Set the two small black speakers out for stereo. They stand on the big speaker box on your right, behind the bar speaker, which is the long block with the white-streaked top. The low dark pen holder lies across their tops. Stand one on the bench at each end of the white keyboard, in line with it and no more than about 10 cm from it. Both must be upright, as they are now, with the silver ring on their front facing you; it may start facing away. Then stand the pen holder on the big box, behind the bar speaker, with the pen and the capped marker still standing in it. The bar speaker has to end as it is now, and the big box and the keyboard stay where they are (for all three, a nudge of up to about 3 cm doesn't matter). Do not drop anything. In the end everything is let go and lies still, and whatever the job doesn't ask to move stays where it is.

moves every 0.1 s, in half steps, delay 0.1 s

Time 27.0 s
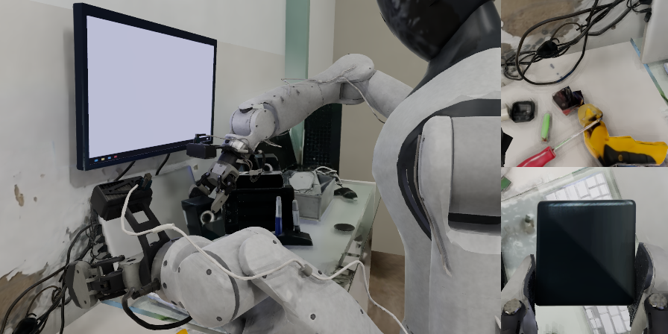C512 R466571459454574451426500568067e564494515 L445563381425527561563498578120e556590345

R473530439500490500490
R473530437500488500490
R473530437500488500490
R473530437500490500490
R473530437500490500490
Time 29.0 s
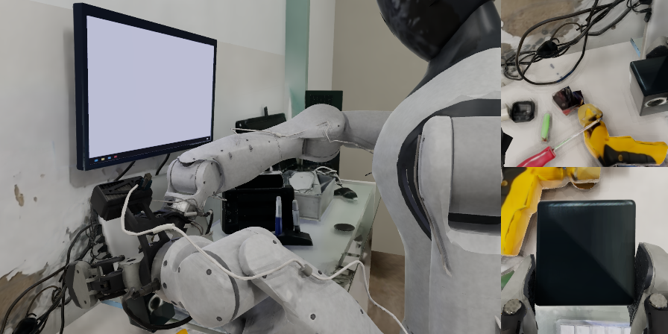C512 R447595414470574440410499544067e538525473 L445563381425527561563498578120e556590345

R500524500500498500490
R500520502
R500520502
R502518502
R502516500
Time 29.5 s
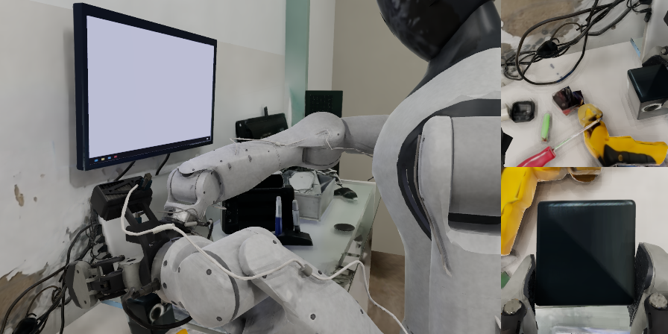C512 R447601415471574440410499543067e538530471 L445563381425527561563498578120e556590345

R502518500
R500518500
R500512500
R502508502
R502506502
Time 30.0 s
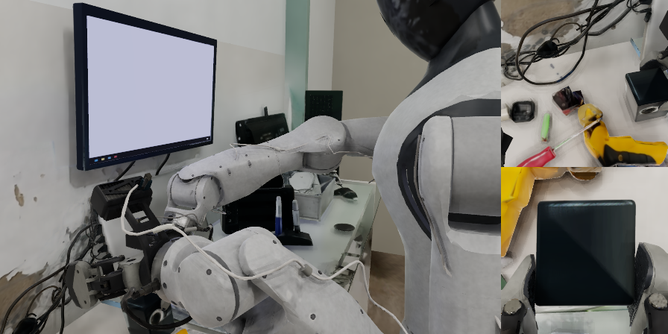C512 R446603414471574439410499543067e538531469 L445563381425527561563498578120e556590345

R502506502
R502506502
R502506502
R502506502
R502506502
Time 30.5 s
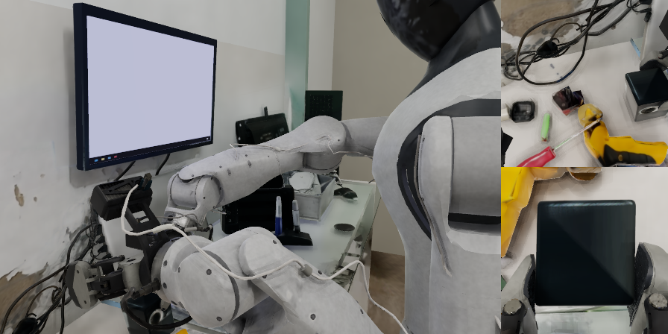C512 R446603414470574439410499543067e538531469 L445563381425527561563498578120e556590345

R502504502
R502504502500500498527
R502502502500500498527
R502502502502500500522
R500496500500500500505
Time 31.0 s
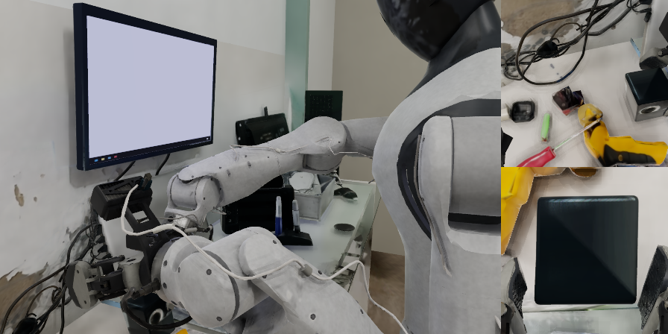C512 R447604414471574440410500543092e538531469 L445563381425527561563498578120e556590345

hold
R498496502
hold
hold
R503482505
R508464513
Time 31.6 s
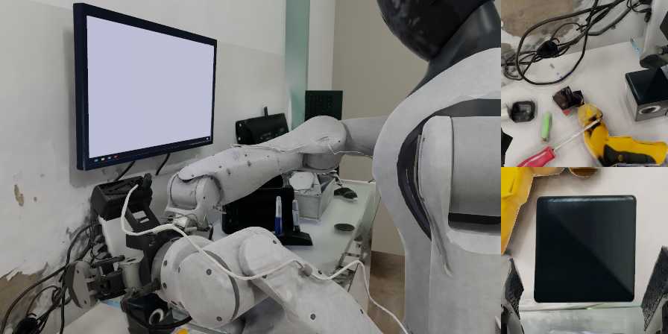C512 R447603415472575440410500543093e538528472 L445563381425527561563498578120e556590345

R511436532
R518422543500502502500
R523430550502506500500
R528446553502508500500
R534462558504510499500
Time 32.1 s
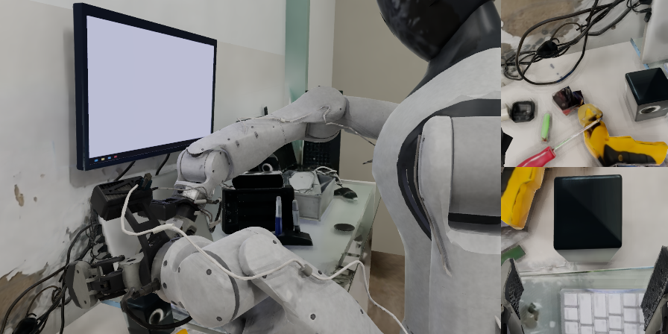C512 R452589425469575442411500546093e541512485 L445563381425527561563498578120e556590345

R535468560504510499500
R537472560504510499500
R537474562504512499500
R537472562503512496500
R537472562503512496500
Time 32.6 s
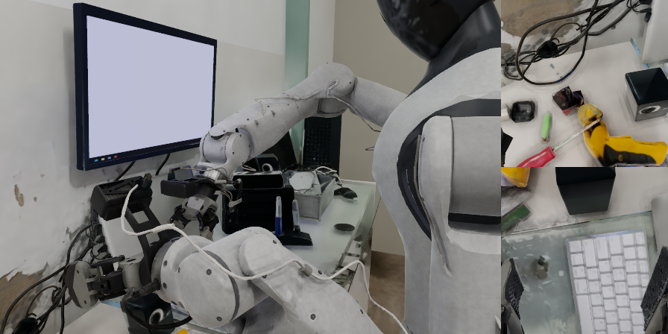C512 R461582439466578447416500555093e549498498 L445563381425527561563498578120e556590345

R537474562504512499500
R537474560504512499500
R537474560505512497500
R535472562505512497500
R535472562502512498500
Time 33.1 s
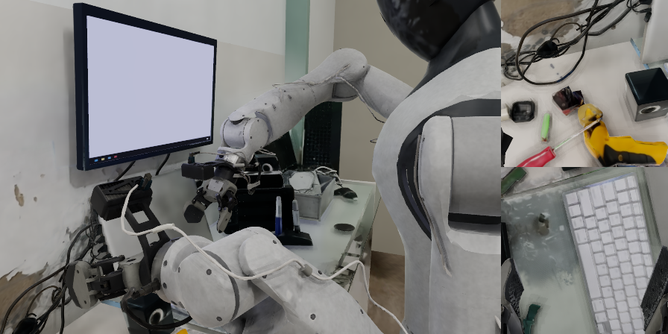C512 R471577454463581454422500563093e560489507 L445563381425527561563498578120e556590345

R537474562502512498500
R537474562505514497500
R535472560504514499500
R535472560502512498500
R537474562503512496500
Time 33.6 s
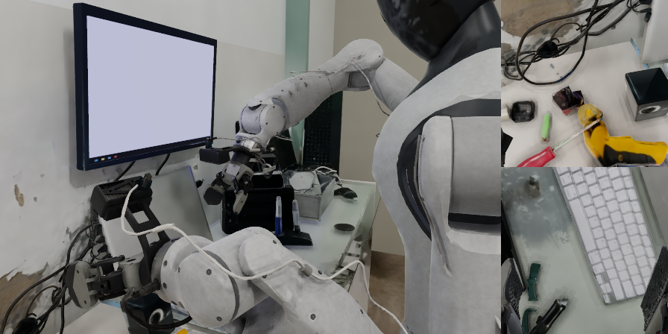C512 R480571469460583461430500571093e573483514 L445563381425527561563498578120e556590345

R537474562503512496500
R535474560502512498500
R535474560502512498500
R535474560502512498500
R535472560502514498500
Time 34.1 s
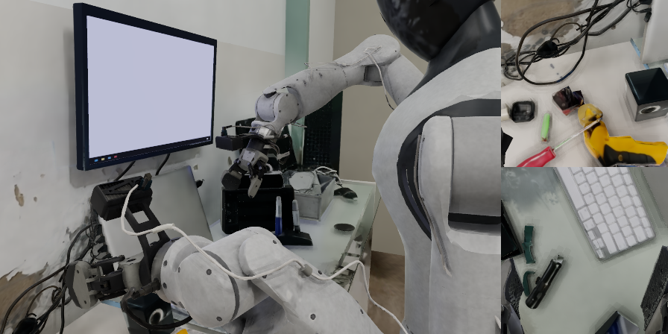C512 R488566483459585466437500577093e585480520 L445563381425527561563498578120e556590345

R537472560503514496500
R537472560503512496500
R535474560502512498500e554506520
R535474560502512498500e554510520
R535474560502512498500
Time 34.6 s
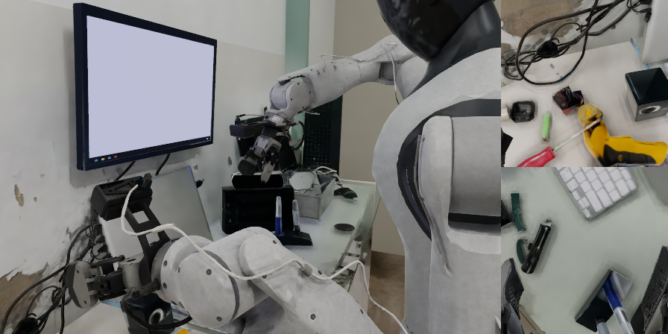C512 R498559499458587474447500584093e599480524 L445563381425527561563498578120e556590345

R535472560503512496500
R535474560503512496500
R533472562502512498500
R533474564500514498500
R531476565500514498500
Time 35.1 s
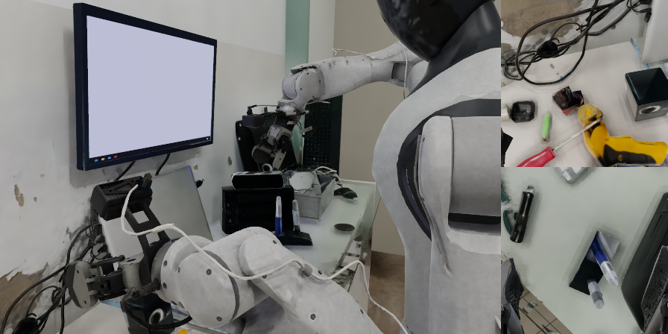C512 R508554514459589480455500590093e609482526 L445563381425527561563498578120e556590345

R528478567502514498500
R524480568502512498500
R520480570501512496500
R517484573501514496500
R515488575502514498500e507514509
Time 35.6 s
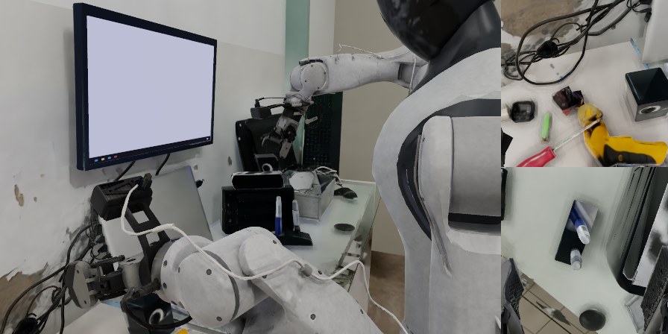C512 R514550531461591486465500594093e615483527 L445563381425527561563498578120e556590345

R511492574502512498500
R507494574501512496500
R503498573501512496500
R501500575501512496500
R499502557501508496500
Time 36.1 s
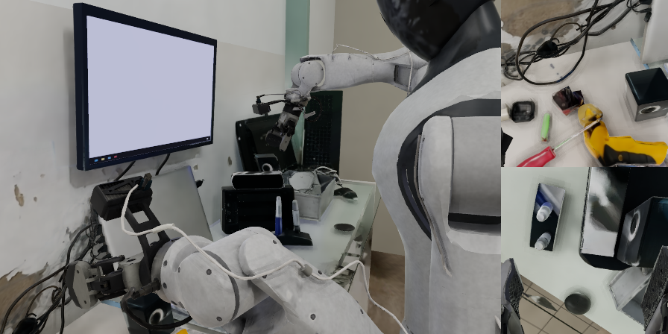C512 R515548549462592490475500597093e613485528 L445563381425527561563498578120e556590345

R500502540500506498500
R498500524
R499500522500504498500
R499500520
R499500520500504500500
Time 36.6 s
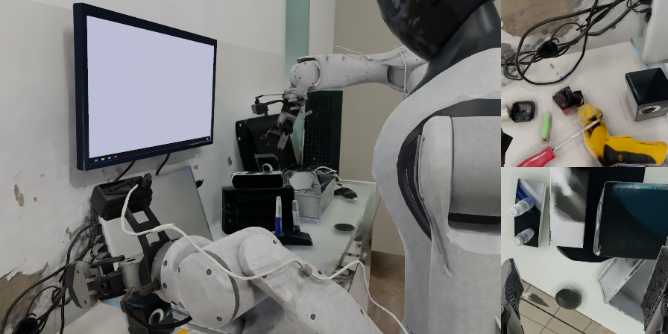C512 R515549556464593492478500598093e609485529 L445563381425527561563498578120e556590345

R498500526500504500500
R500500528500504498500
R500500526
R498498514
R498498512500504500500
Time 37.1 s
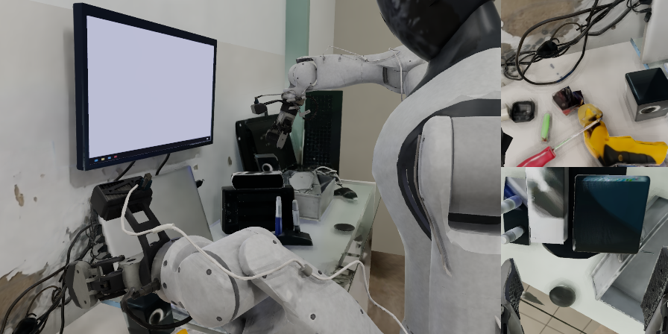C512 R515549562464593493481500598093e606486529 L445563381425527561563498578120e556590345

R498498512
R500500516
R500500514
R500500514500502498500
R498500512
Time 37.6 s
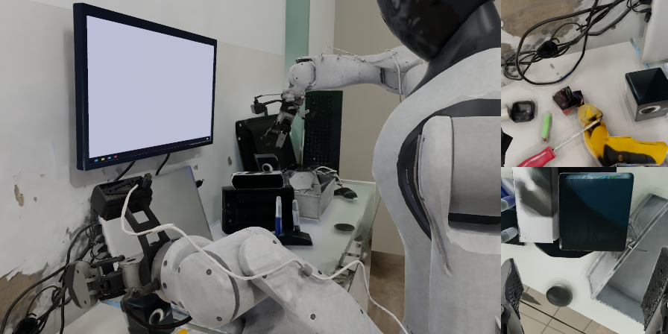C512 R515549565464593494483500598093e605486529 L445563381425527561563498578120e556590345

R499500508
hold
hold
hold
R498508500
R494516499500502500500
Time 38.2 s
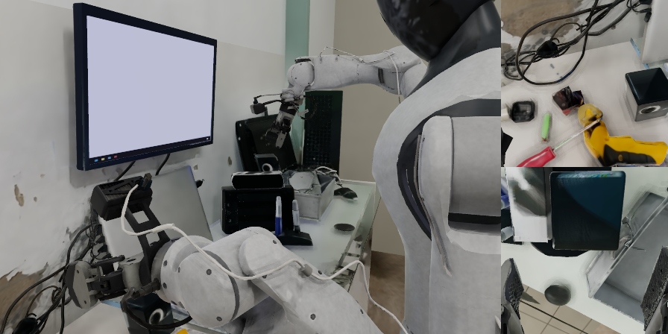C512 R515549566465593494483500599093e604487529 L445563381425527561563498578120e556590345

R494522497
R496522497
R496520497
R496520499
R496520499
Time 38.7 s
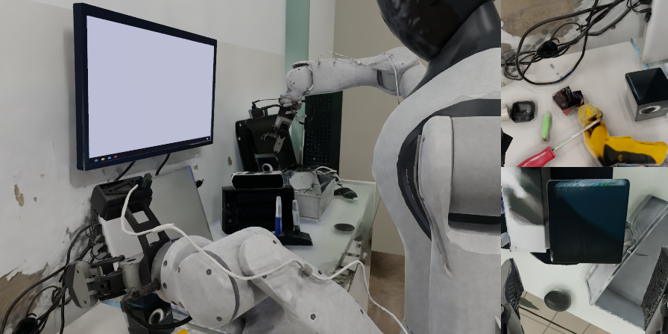C512 R513554565465593494484500599093e603487530 L445563381425527561563498578120e556590345

R498520500
R496520499
R496520499
R496520499
R494518499
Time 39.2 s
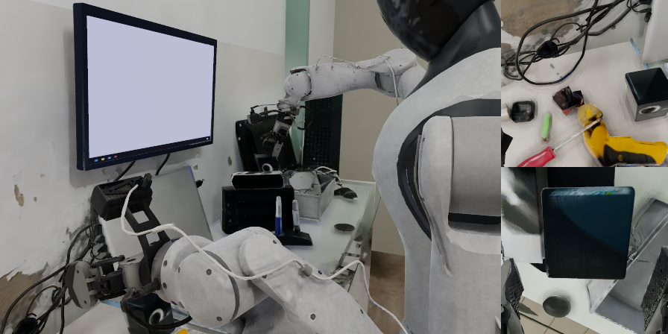C512 R512558565465593494484500599093e602489530 L445563381425527561563498578120e556590345

R496512497
R496510499
R496510499
R496512499
R496512499
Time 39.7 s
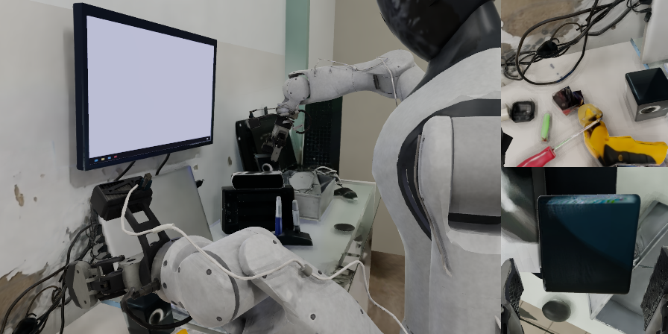C512 R511561565465593494484500599093e601489531 L445563381425527561563498578120e556590345

R496512499
R494512499
R496506499
hold
hold
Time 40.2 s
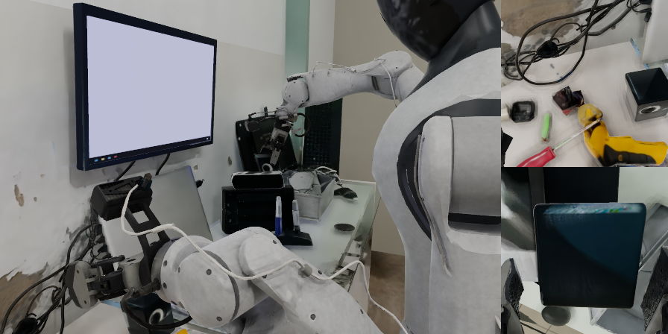C512 R511563565465593494484500599093e600490531 L445563381425527561563498578120e556590345

hold
R500498500502502500460
R500498500502502500460
R500500498500500502468
R500502500500500500485
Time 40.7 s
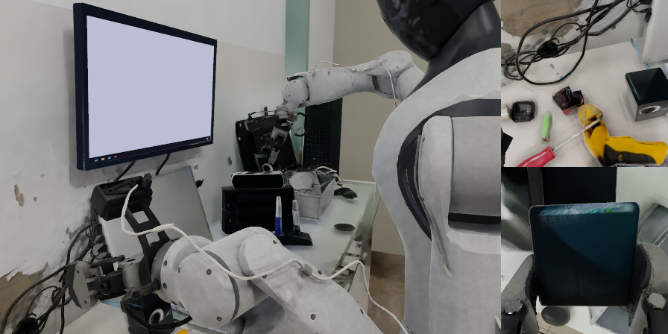C512 R510563565464593495484499599065e600490531 L445563381425527561563498578120e556590345

R500500500500500500485
R502500500500500500485
R502484500
R500470500
R498440502
R496416501
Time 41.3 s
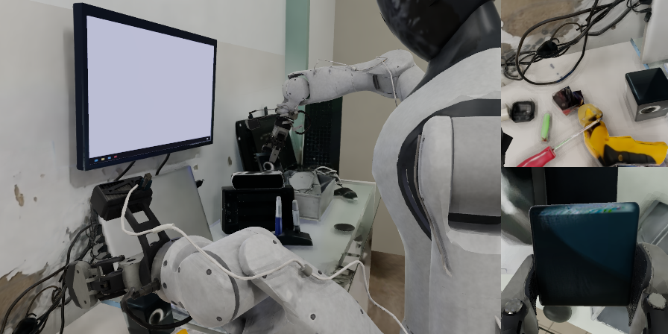C512 R512558564466594494484501599065e600488530 L445563381425527561563498578120e556590345

R493420503
R494436501
R496468501
R496484501
R498494500
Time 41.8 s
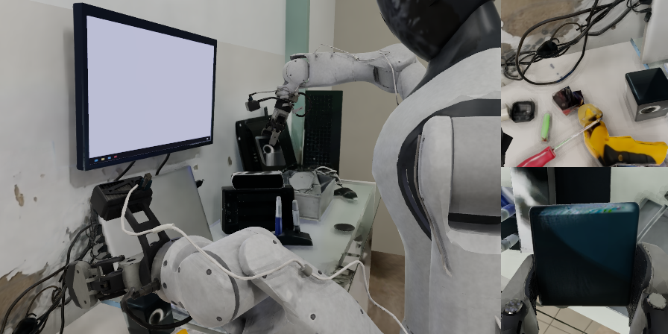C512 R511547565465593495484500599065e600485528 L445563381425527561563498578120e556590345

R498496500
R498496500
R498496500
R498496500
R498496500
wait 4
R495500483500496500490
R489498464500492500490
R484498443500488500490
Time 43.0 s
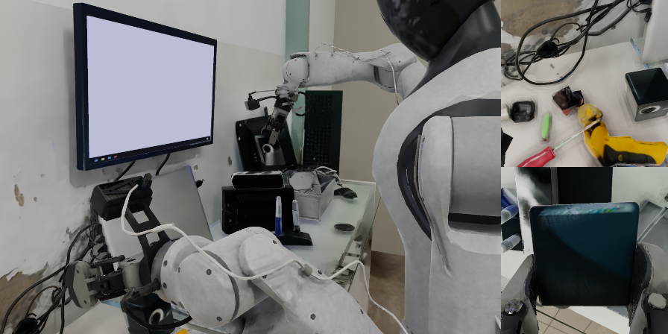C512 R510546562465593494482500598065e600484528 L445563381425527561563498578120e556590345

R482498434500486500490
R480498430500484500490
R480498430500484500490
R480498430500484500490
R480498430500484500490
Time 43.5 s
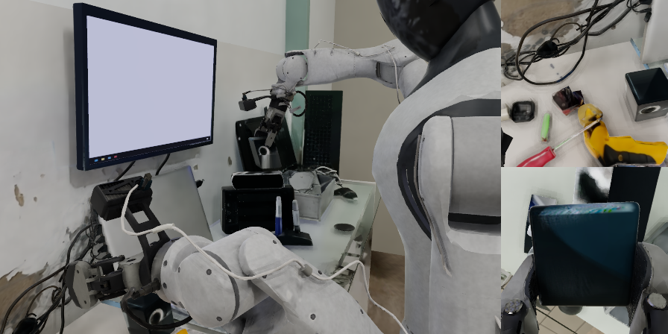C512 R505545545466593489469500595065e600482525 L445563381425527561563498578120e556590345

R480498430500486500490
R481498428500486500490
R480506430500484498490
R478512432500482498490
R479530438500482500490
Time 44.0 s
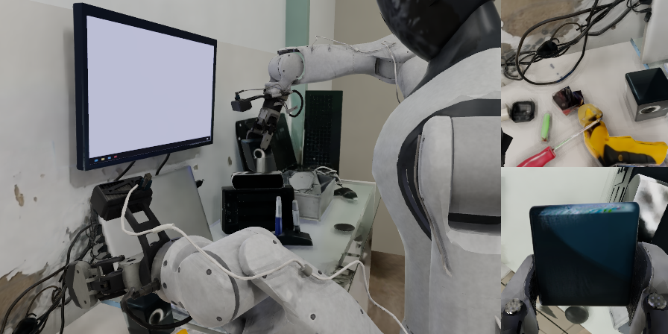C512 R500545528467593485457500590065e596479523 L445563381425527561563498578120e556590345

R478542444500482500490
R482558459500482498490
R483564467500482498490
R485572478500484498490
R487572482498486498490
